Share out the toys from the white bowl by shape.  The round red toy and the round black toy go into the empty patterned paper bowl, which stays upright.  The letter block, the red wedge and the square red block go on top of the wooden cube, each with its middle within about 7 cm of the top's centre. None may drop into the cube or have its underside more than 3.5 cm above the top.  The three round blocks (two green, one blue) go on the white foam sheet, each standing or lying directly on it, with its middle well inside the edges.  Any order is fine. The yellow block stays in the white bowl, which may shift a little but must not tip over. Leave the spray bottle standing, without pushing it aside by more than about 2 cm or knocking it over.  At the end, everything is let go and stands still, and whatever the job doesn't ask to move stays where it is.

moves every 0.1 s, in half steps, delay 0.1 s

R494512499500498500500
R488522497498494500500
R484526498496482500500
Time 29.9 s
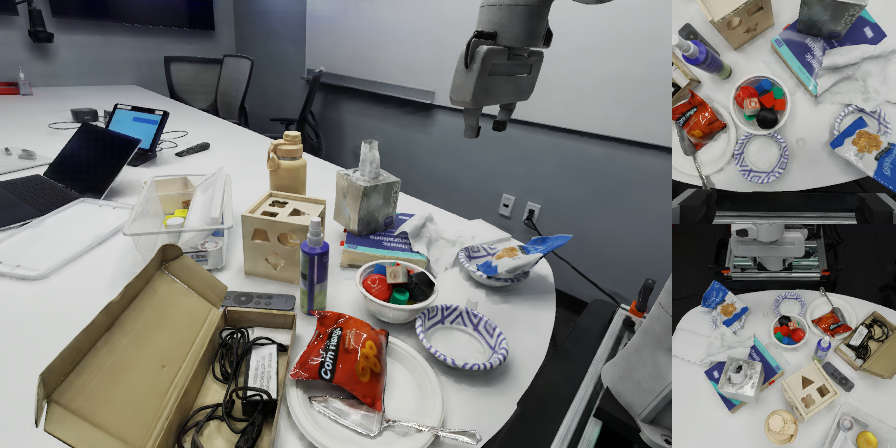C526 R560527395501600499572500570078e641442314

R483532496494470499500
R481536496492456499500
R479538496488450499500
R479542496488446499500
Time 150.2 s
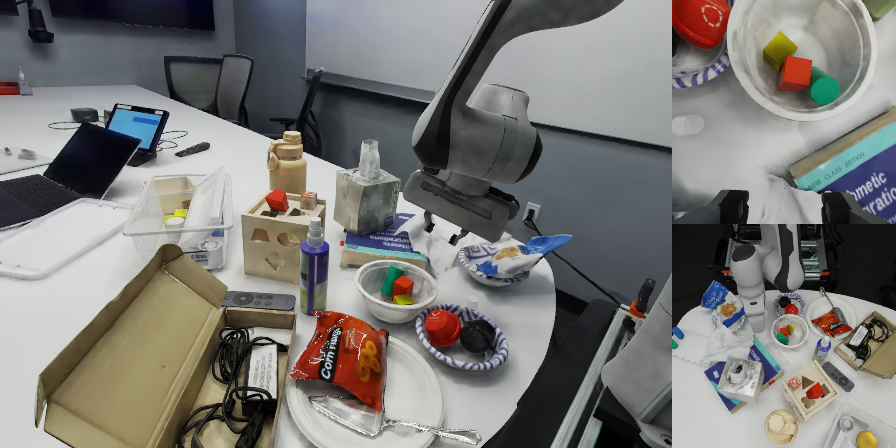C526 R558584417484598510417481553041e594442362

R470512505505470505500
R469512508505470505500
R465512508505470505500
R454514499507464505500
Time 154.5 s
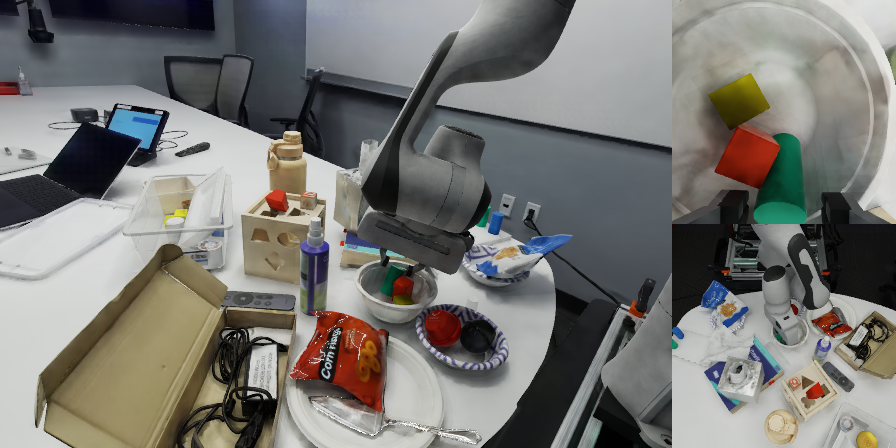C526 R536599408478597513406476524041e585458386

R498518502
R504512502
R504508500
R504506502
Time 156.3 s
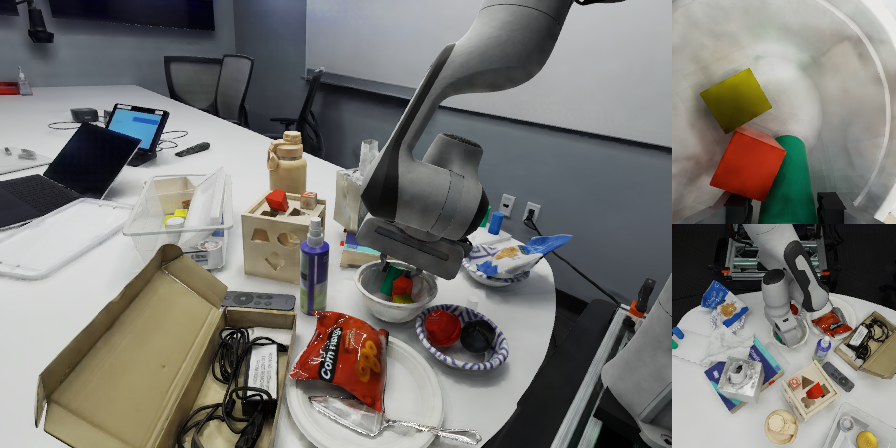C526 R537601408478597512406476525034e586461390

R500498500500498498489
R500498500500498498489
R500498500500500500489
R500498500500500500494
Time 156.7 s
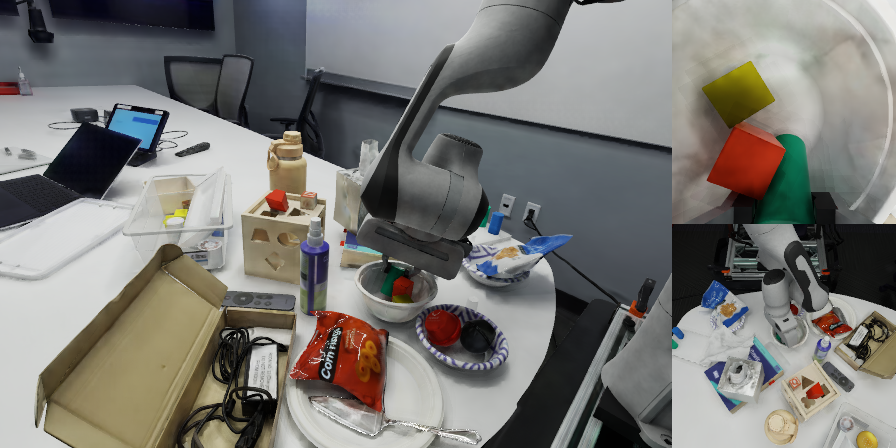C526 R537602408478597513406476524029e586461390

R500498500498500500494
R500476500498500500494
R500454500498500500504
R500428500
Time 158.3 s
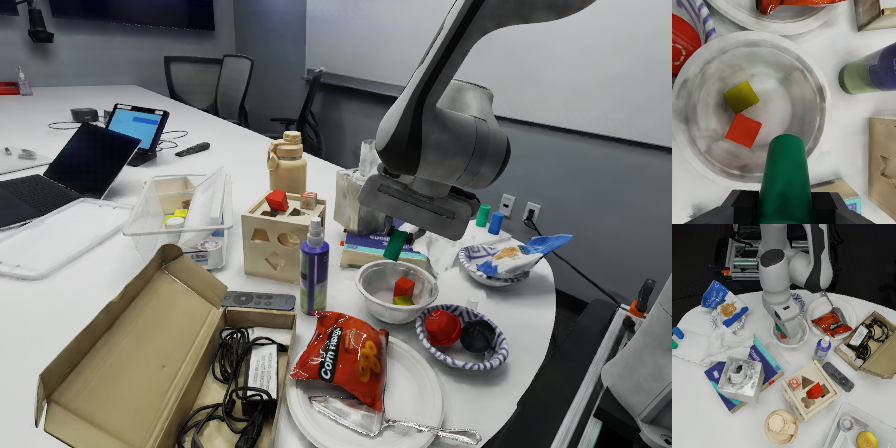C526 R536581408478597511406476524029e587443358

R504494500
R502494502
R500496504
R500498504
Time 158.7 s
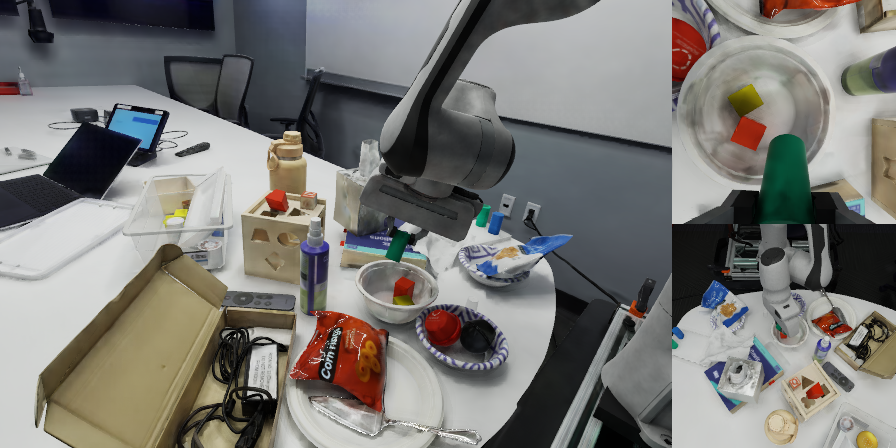C526 R537581408478597511406476524029e588442357

hold
hold
hold
hold
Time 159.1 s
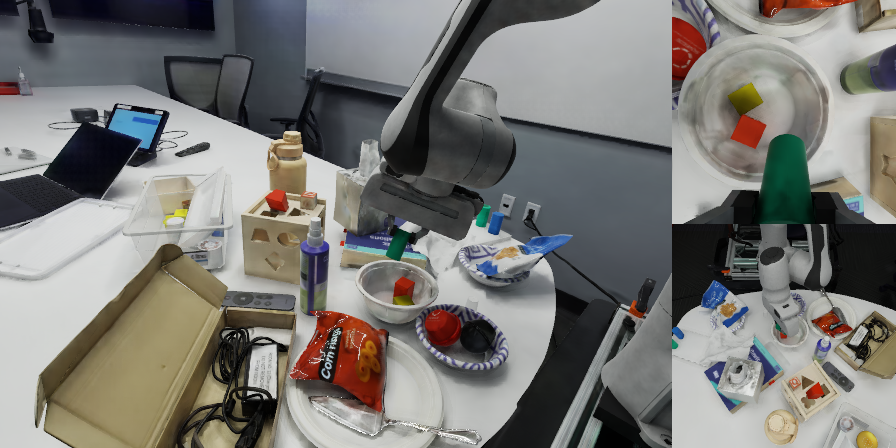C526 R537581408478597512406476524029e588442357

hold
hold
R509498511
R523494523
R541488541504506496500
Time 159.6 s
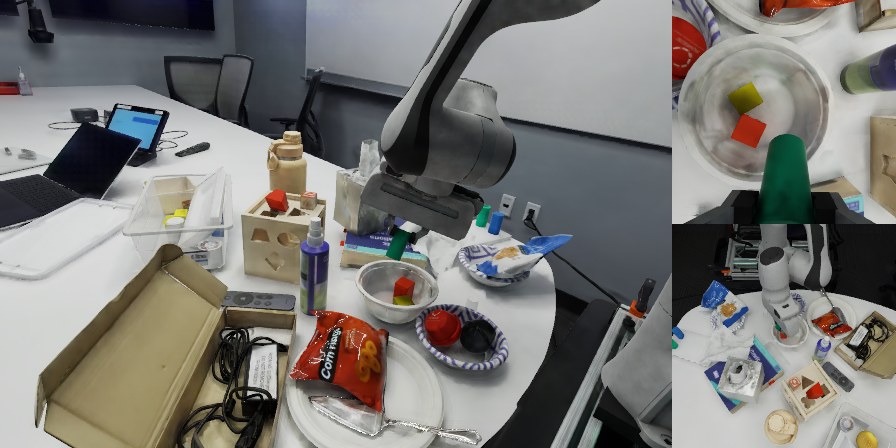C526 R537581408478597512406476524029e588442357

R557482554503512492500
R563480555503516490500
R557480544501518490500
R550480532499518490500
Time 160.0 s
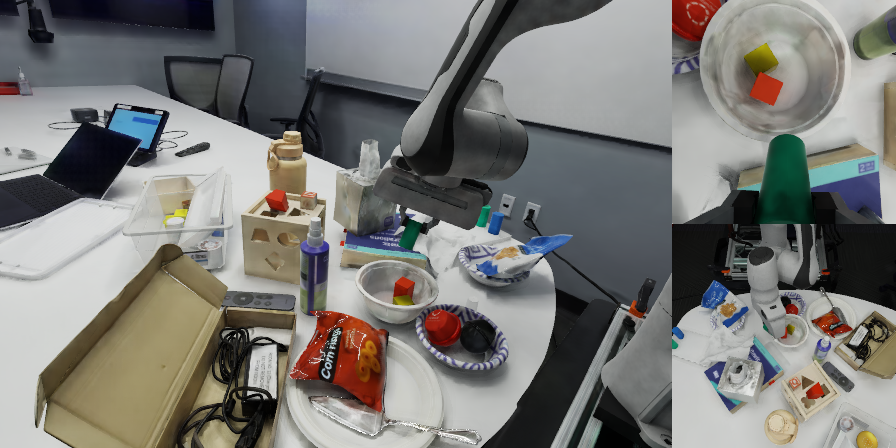C526 R545579418484597516406480528029e591441358

R546482531499518490500
R551480538499518490500
R558480548501518490500
R565478555501520490500
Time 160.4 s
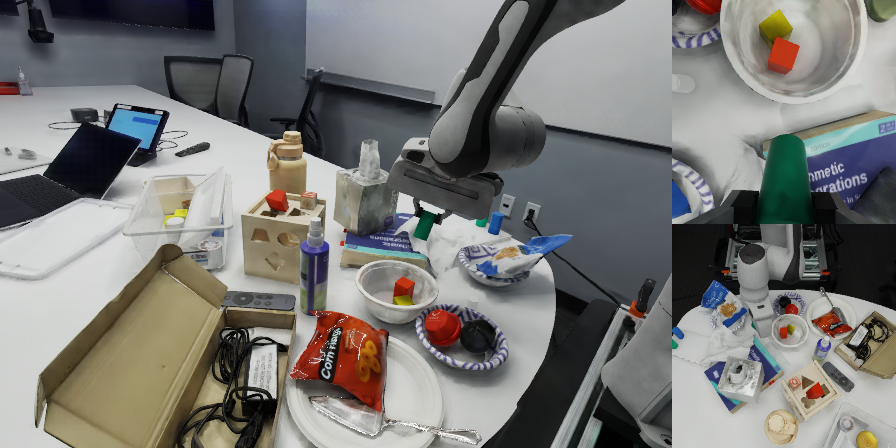C526 R554577425491598519408485536029e594440357

R545482541499514492500
R544484545499514492500
R542484551499516490500
R550484565501518488500
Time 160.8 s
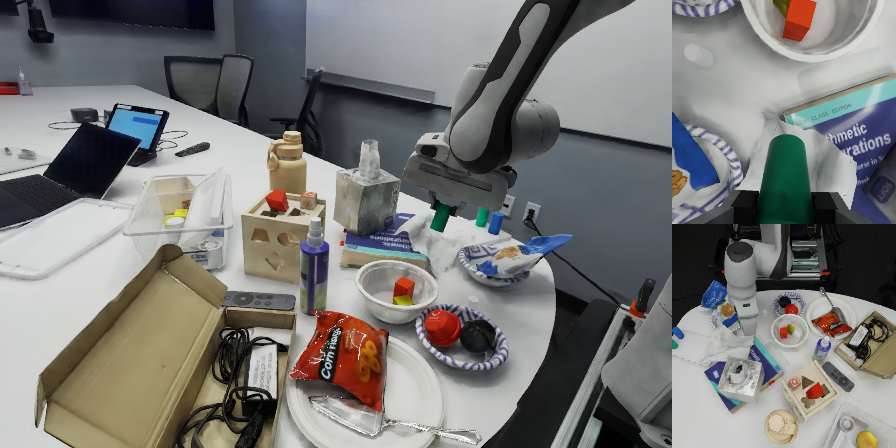C526 R564575432497598520411489544029e596440358

R537486556501514490500
R541490562503516488500
R546496567504518485500
R556500578504520481500
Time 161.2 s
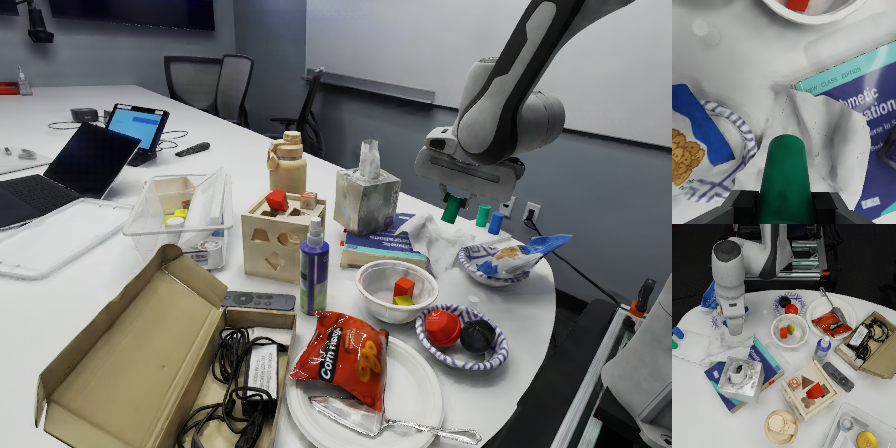C526 R570573438501598520414490550029e597440359

R544502567504516481500
R547508575506516479500
R554514582510518479500
R563518591511520477500
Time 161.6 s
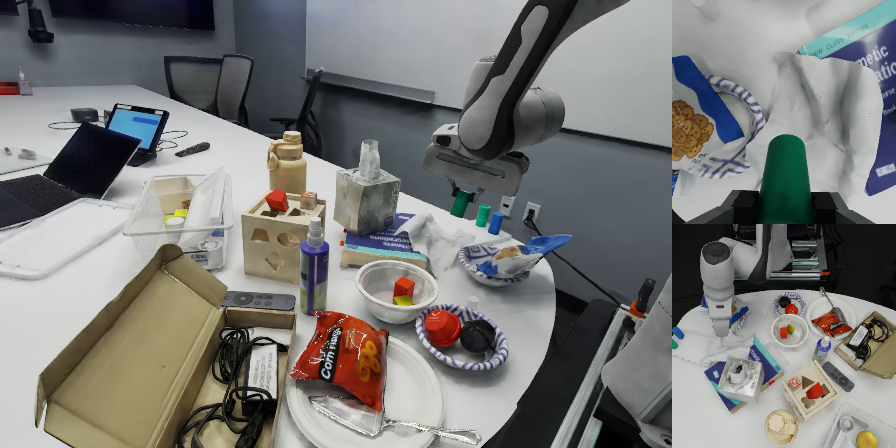C526 R577572445507597521418493557029e595441361

R551516577510516481500e438534536
R552520581510518481500e432542542
R550524583512520480500
R555530592512522479500
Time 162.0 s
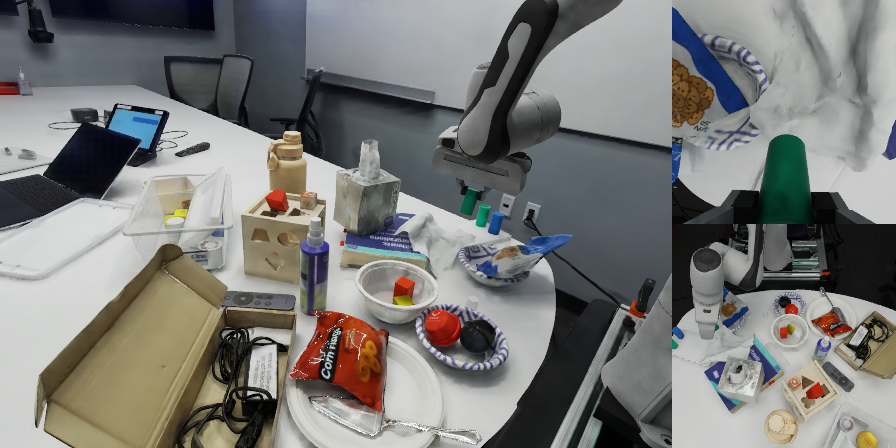C526 R585574453515596524423497564029e589444365

R541526576510516481500
R542534580512520479500
R542542582514524478500
R540542582516524478500
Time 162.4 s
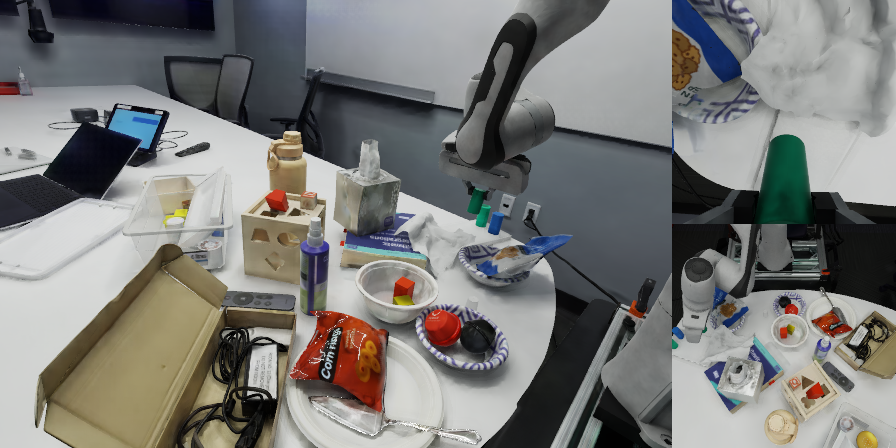C526 R593578462526593525430500572029e581451371

R542554586516524478500
R542562584516522480500
R537562578514518482500
R528564567511512487500
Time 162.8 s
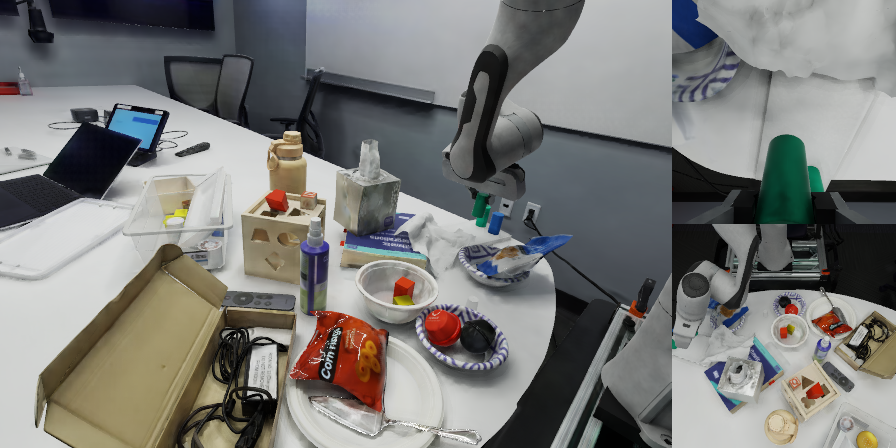C526 R599583469535590526438501578029e574458376

R519560556509506491500
R512552547507504495500
R507544541505502495500
R504534538506502497500
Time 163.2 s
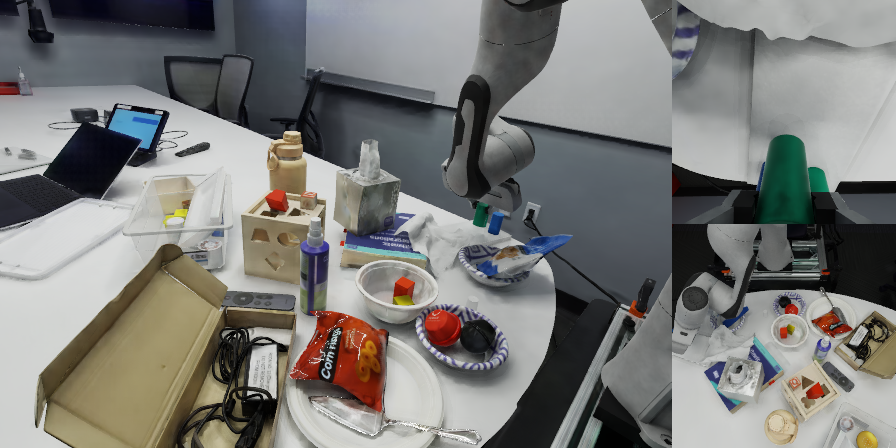C526 R602592474539588527440502580029e570467383

R502528534506502497500e489538527
R502526532506502497500
R504524532
R506524532
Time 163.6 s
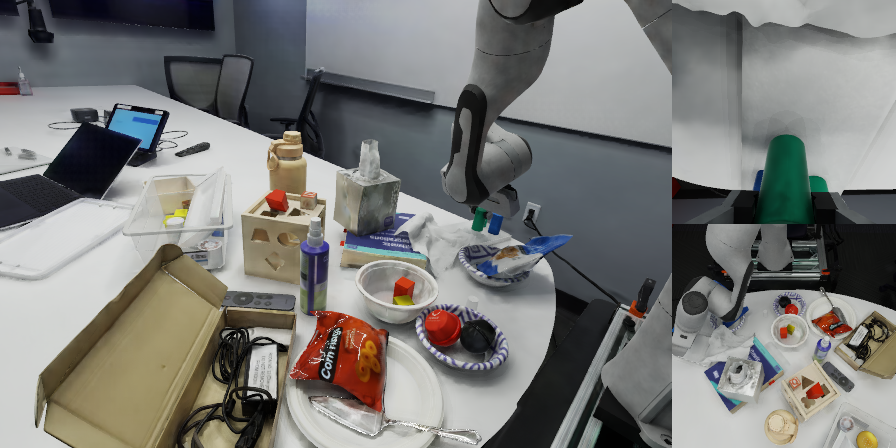C526 R603595475539588526441502581029e570470386

R506524532505498495500
R504520530505498495500
R501516528504498496500
R501510526504498496500
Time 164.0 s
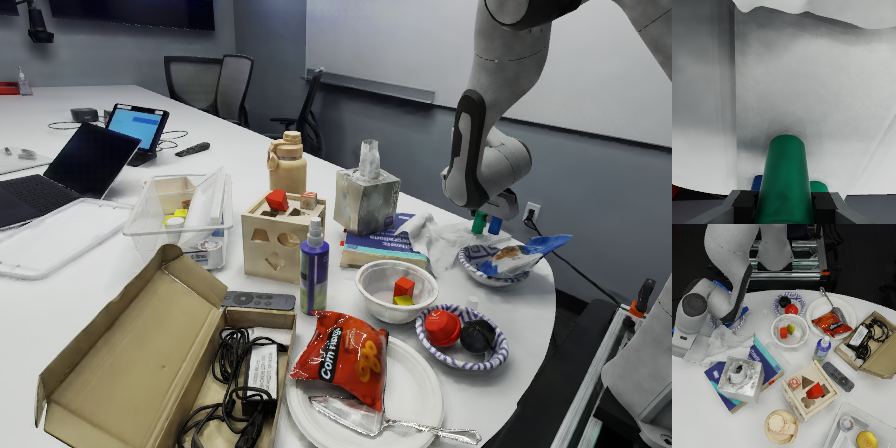C526 R603598476539588526441501581029e570471387

R501508526504498496500
R501506526504498496500
R501506526504498496500
R503506522
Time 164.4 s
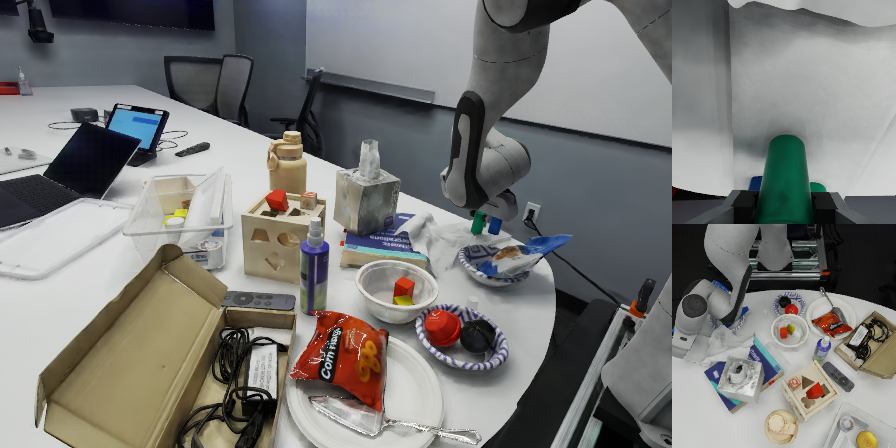C526 R603598476539588527441501581029e570472388

R502506516
R503504510
R502500504
hold
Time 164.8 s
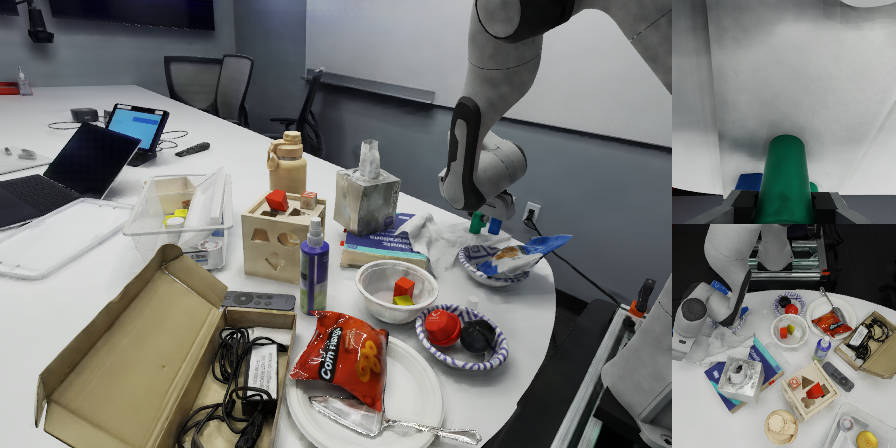C526 R603599479540587528440501580029e569474389

R502496498
R502496496
R500498496
R500498496
R500498496
R500498496
R500498496
R500498496
R500498496500500500515
R500498496500500500515
R500498496500500500512
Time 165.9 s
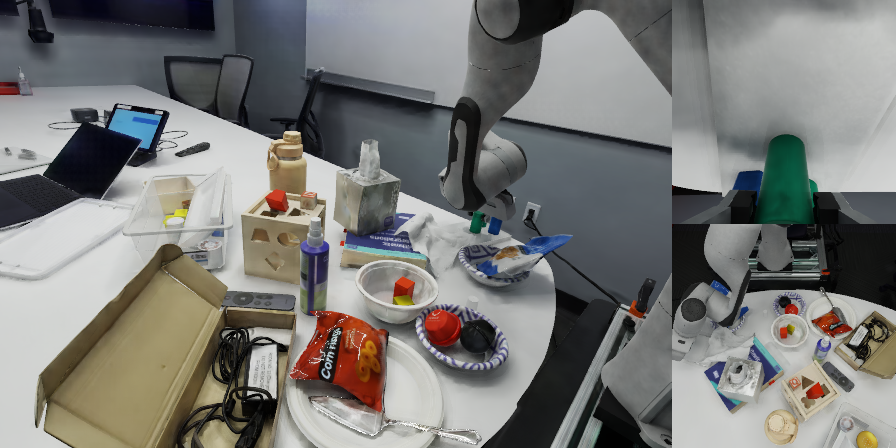C526 R604599479540587528441501580038e569475389

R500498496
R498498496
R498498496
hold
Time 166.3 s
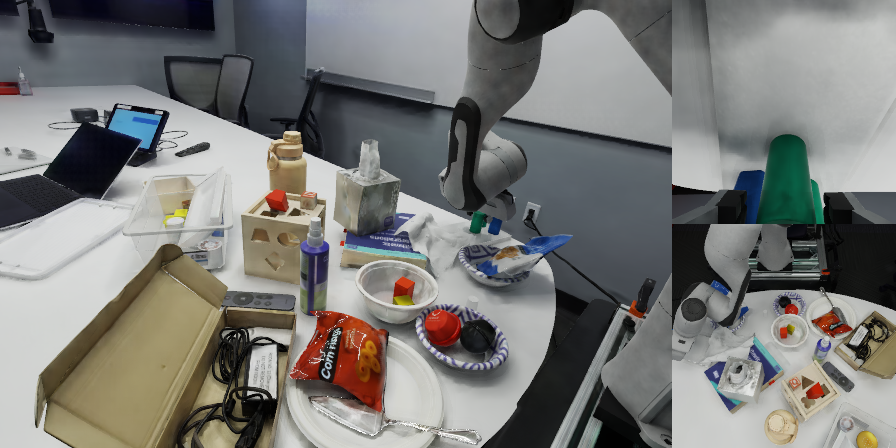C526 R604599479540587528441502580043e569475389

hold
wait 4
R491486493
R484472486
R467452462
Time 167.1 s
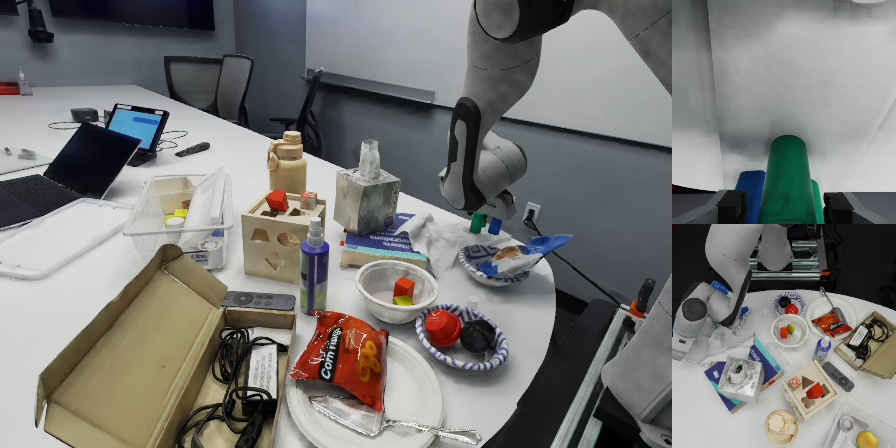C526 R603598479541587529441502580043e568474388

R453436439
R444438416495500507500
R442446402489498509500
R446456398483496512500
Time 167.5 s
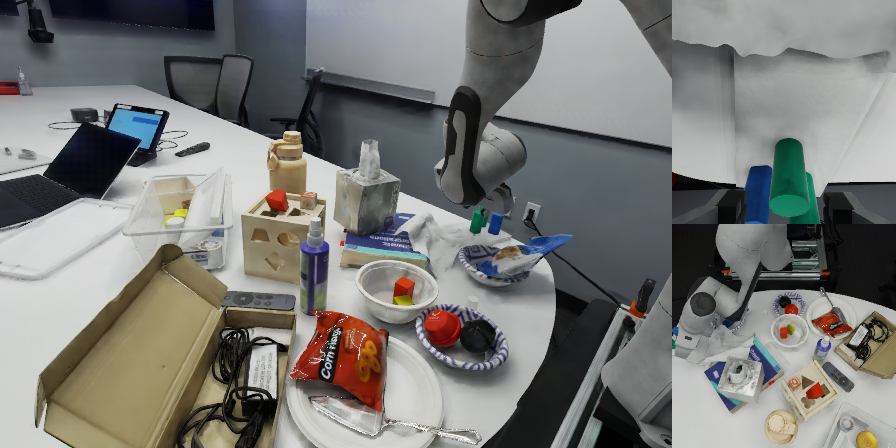C526 R597591473540586531440500580043e565469380

R467470423485498510500
R471474425485496510500
R469478423485494510500
R464480414485492512500
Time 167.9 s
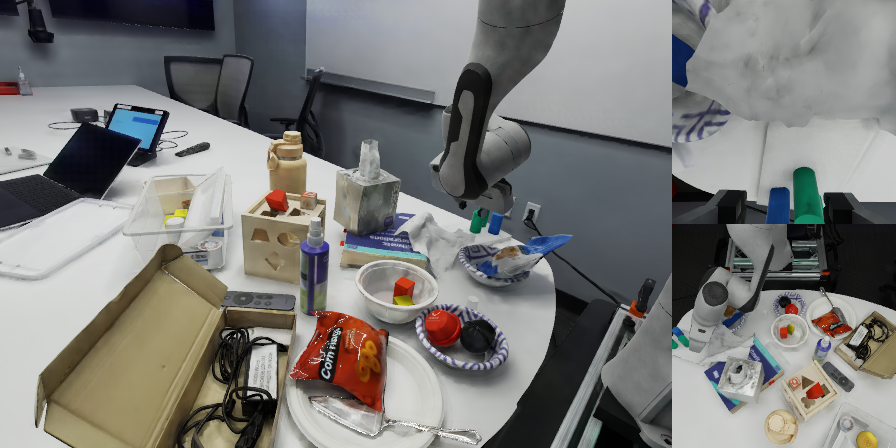C526 R591588461536589527438501579043e567460371

R468482429487494510500
R463484426485494510500
R461484424485494510500
R454484417485492510500
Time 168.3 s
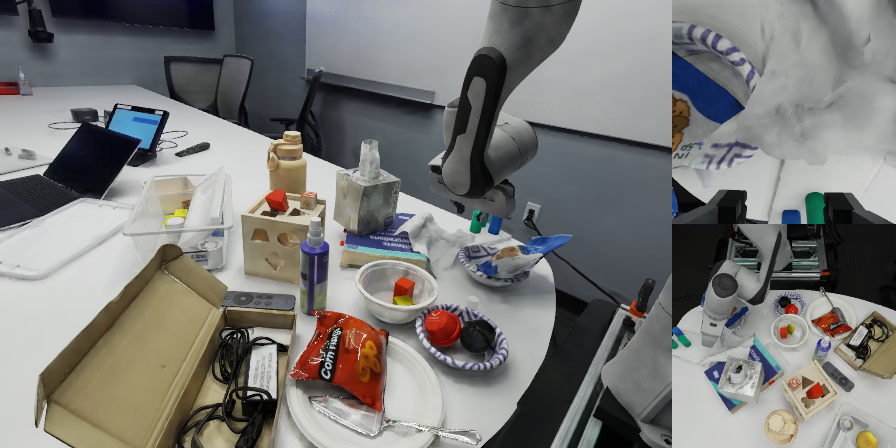C526 R586586451532592524436502577043e571455366

R464486434489494507500
R458488430487494510500e551458474
R453492427487494510500e552460478
R446492420485494512500
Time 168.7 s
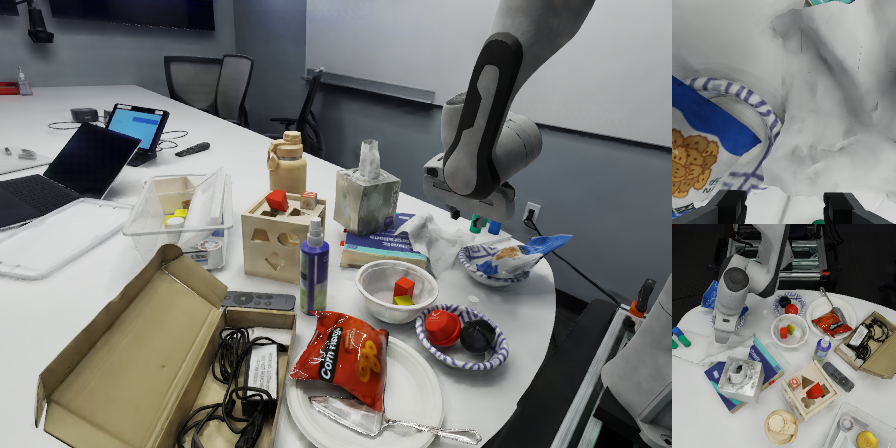C526 R580586441528594521433503574043e574451361

R456492437487496510500
R450494435487494512500
R444496434487494512500
R435500427486492514500
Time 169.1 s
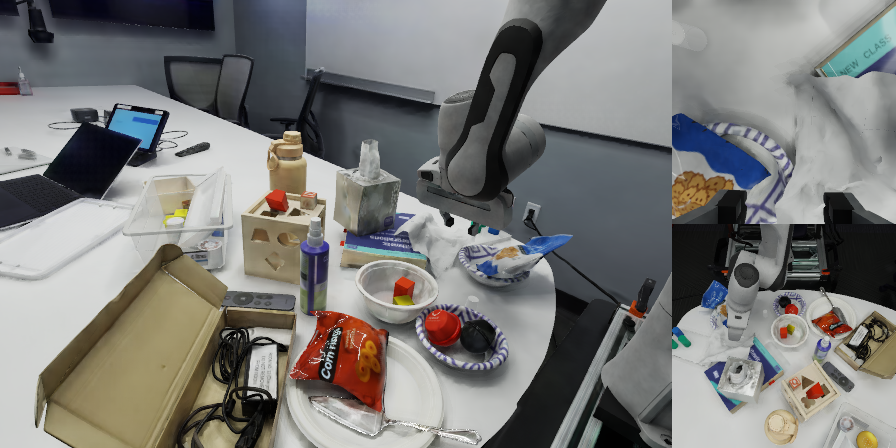C526 R574586432523596518431503572043e578447358

R447498442489494511500
R447500446489496511500
R448500452489496511500
R444504450489496511500
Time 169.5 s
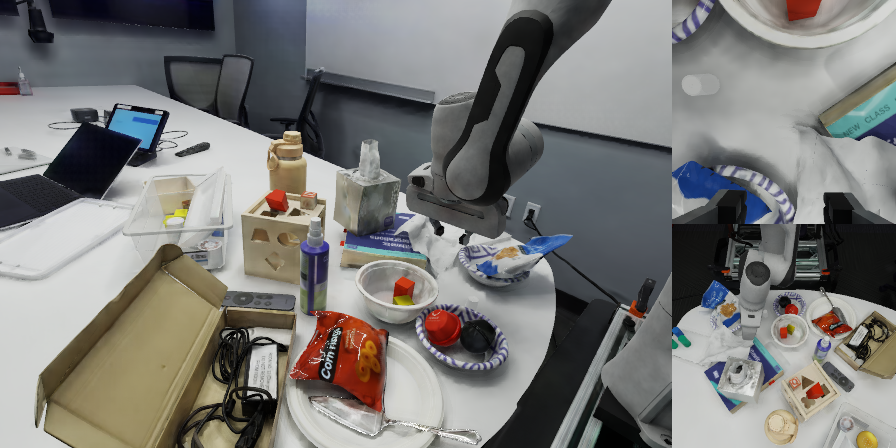C526 R566588423519597514428504569043e580445356

R442504448487496514500
R442506450487496514500
R442506452486494516500
R443504456486490518500
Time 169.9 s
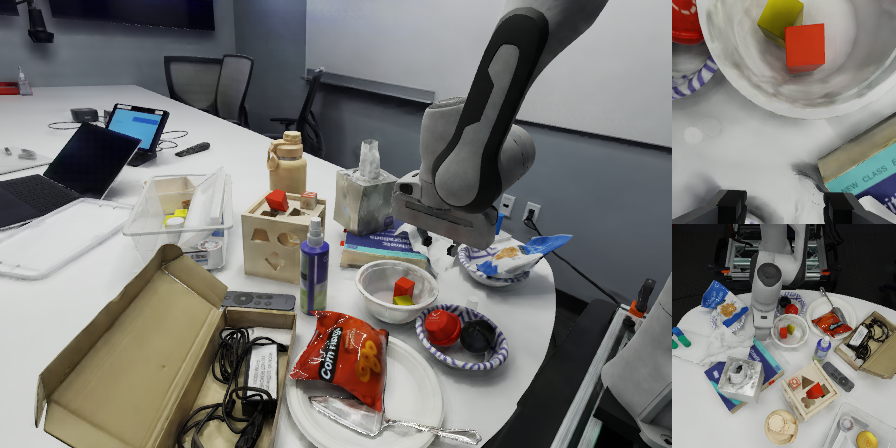C526 R558590414515598510427504568043e580445356

R441504461486488518500
R444502466490490515500
R449500474493492513500
R452498482495494511500
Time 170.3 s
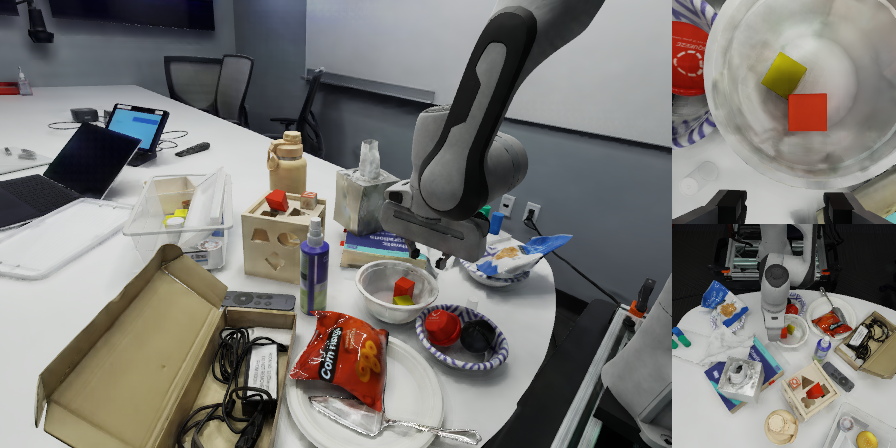C526 R550593406508600505425503566043e580446357

R458498487495494509500
R463500492497494506500
R468500498497494506500
R470500502497496506500
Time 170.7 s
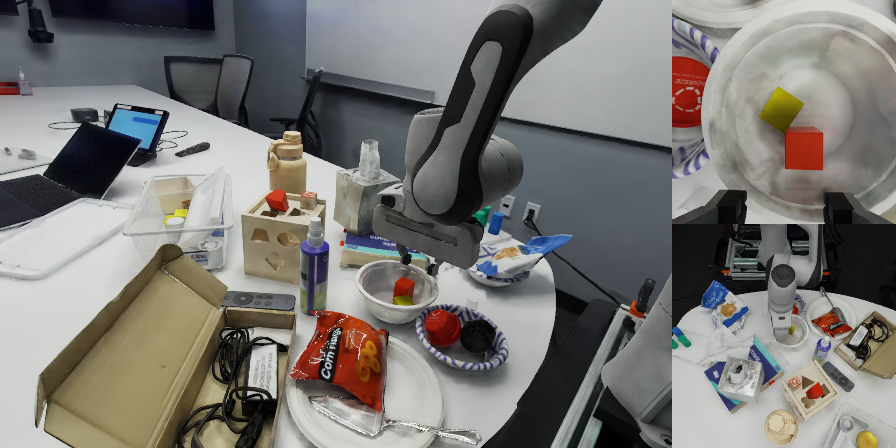C526 R546593402506600503424502565043e579446356

R472502501497496506500
R472502503496496504500
R472504501498494504500
R476504505498496504500
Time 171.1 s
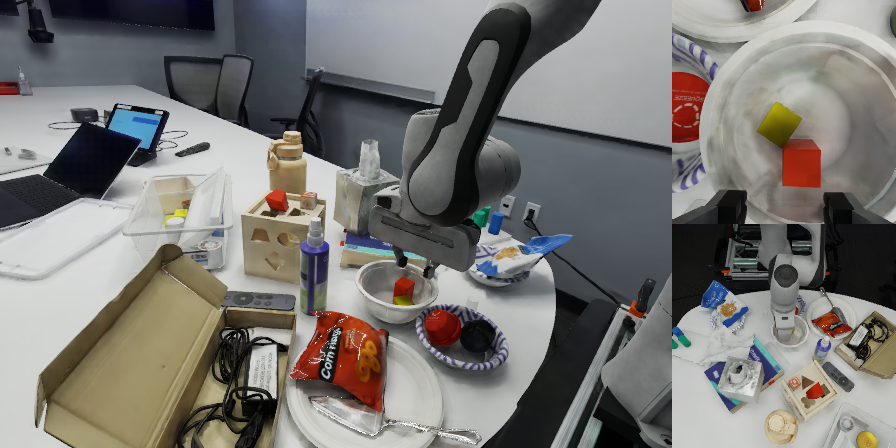C526 R544593400505600502423502564043e579446356

R479504509
R483504512
R484504514
R486504514
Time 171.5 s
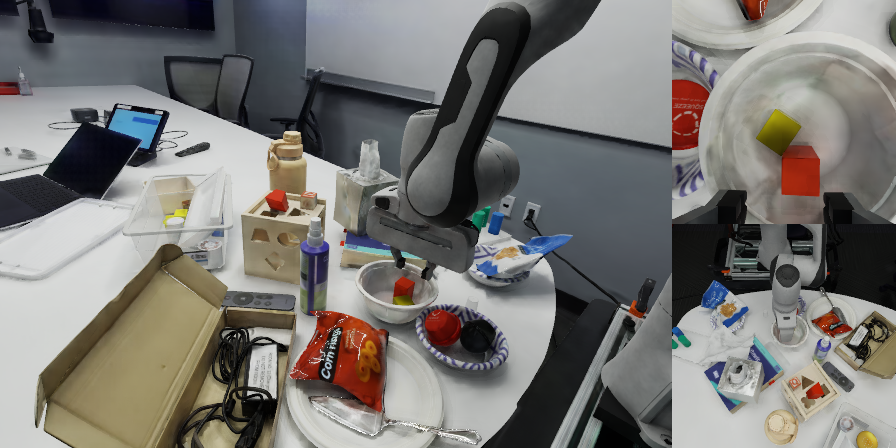C526 R543593399504600502423502564043e579446356

R484504514
R487504514
R491506509
R496506504
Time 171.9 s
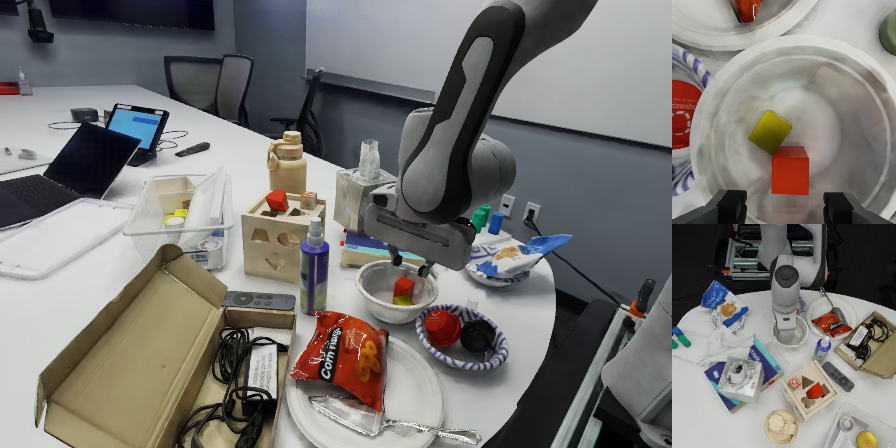C526 R541593400502600502423501563043e579447357

R498506500
R500504498
hold
hold
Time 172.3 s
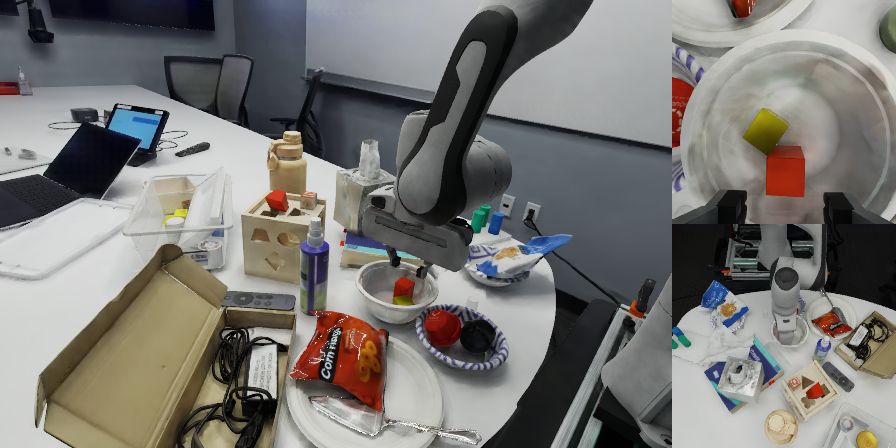C526 R541594401503600502422501563043e578447357

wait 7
R496508502
R495520505
R495534505
R496546504
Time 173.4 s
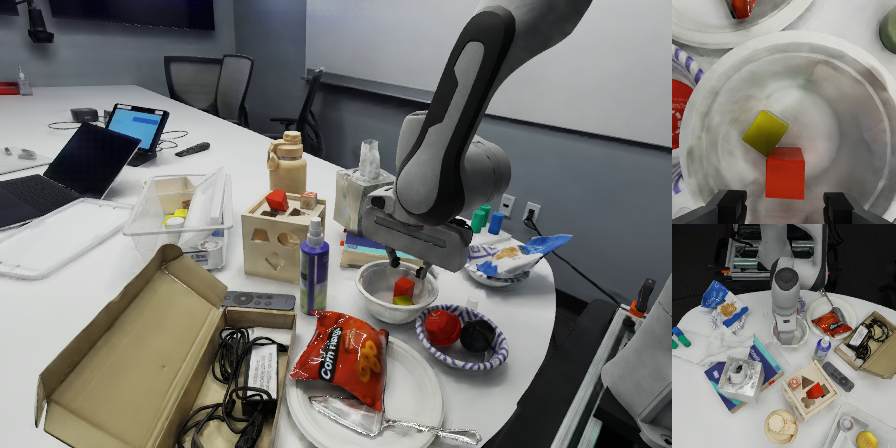C526 R540595400503600501422501563043e577448358

R499552508
R501550508
R501544510
R499538508
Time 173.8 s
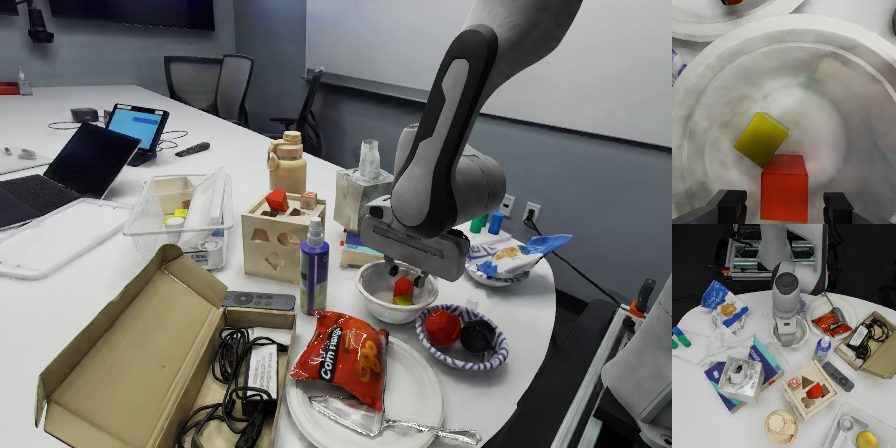C526 R540600400503600501422501563043e573451361

R497532508
R497528506
R500522504
R504516502
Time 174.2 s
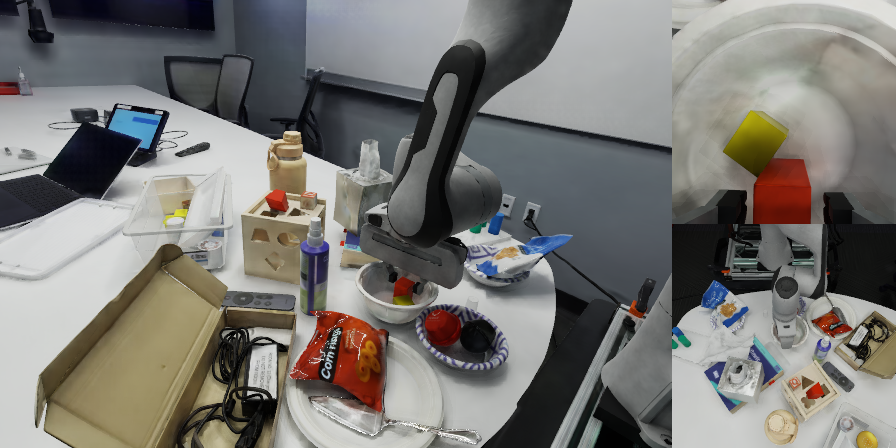C526 R540603400503600501422502563043e571453363

R504512502
R504508502
R502508502
R502508502
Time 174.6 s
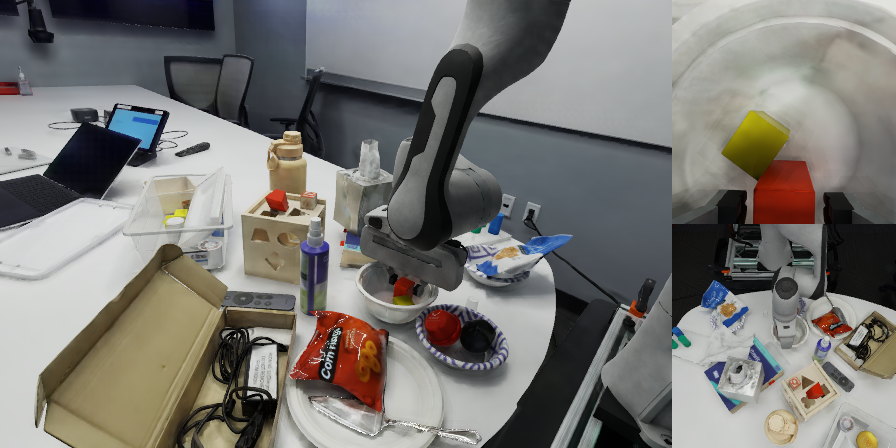C526 R541604400503600501422502563043e570454364

R502508502
R502508502
R504506502
R504506502
hold
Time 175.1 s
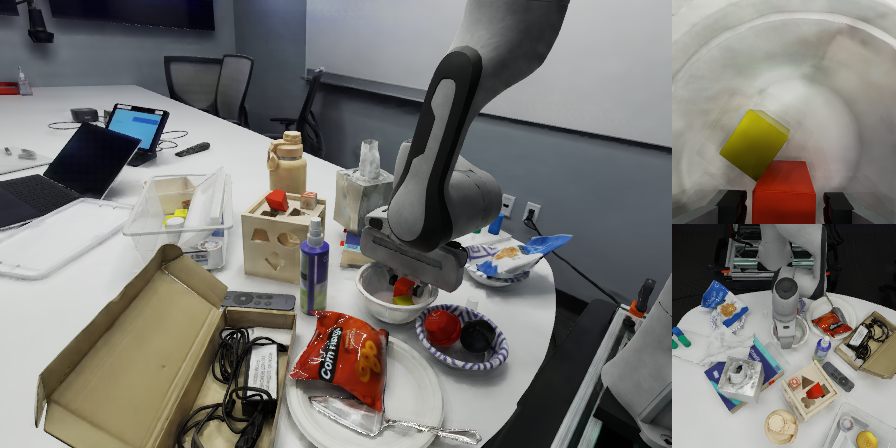C526 R541605400503600502422501563043e570455364

hold
hold
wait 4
R498498500498500500494
R498498500498500500494
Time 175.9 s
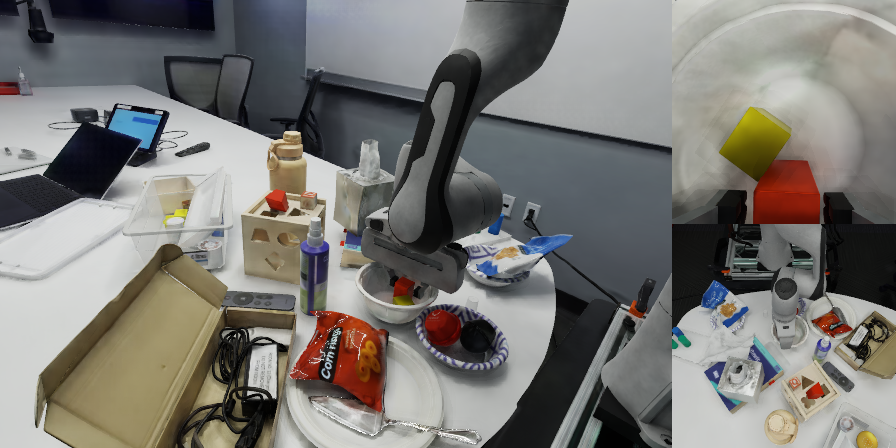C526 R541605401503600502422501563041e570455365

R498498500498500500489
R498498502500500500489
R498498502500500500494
R500498500500500500489
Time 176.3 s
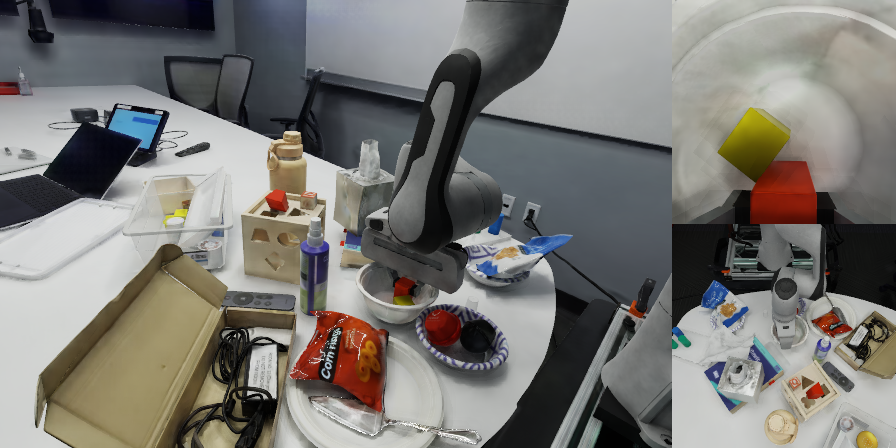C526 R541605401503600502422501563027e570455365

R500498500500500500494
R500498500500500500494
R500476500500500500494
R500454500500500500504
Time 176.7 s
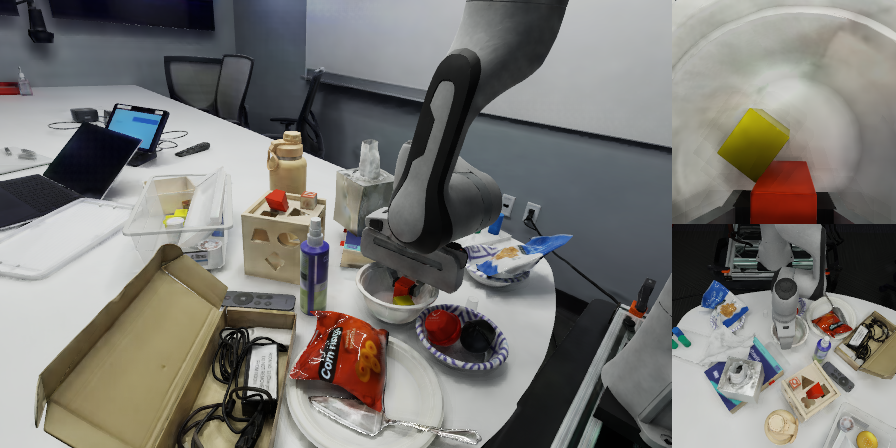C526 R541605401503600502422501563027e570455364

R502428500
R501406494
R503384488
R506372479
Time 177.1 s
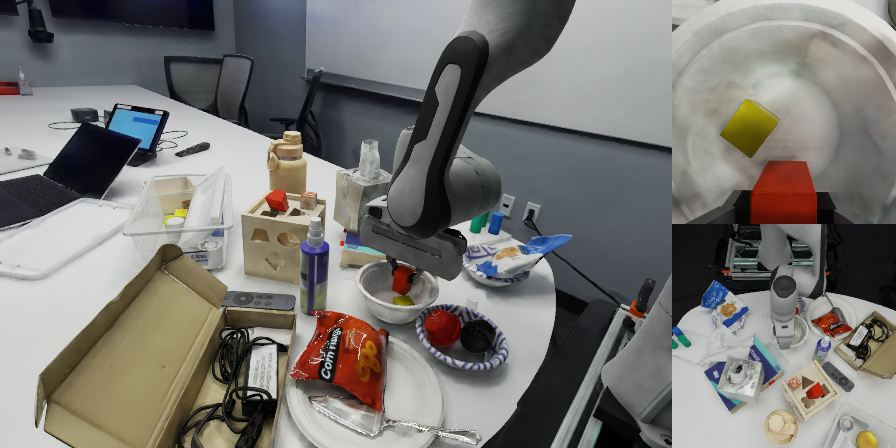C526 R540599404503600502422501562027e574451361

R509402473
R512436468
R515470470
R517492476
